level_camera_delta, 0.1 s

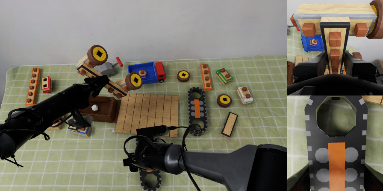R -22 691 186, -2 98 17, 99 0 13, 63. L -148 486 362, 60 32 73, 66 -71 -24, 31. Camera 711, -4 84 54, 100 5 0

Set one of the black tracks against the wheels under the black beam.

R500460506501494506487 L500500500500500500487
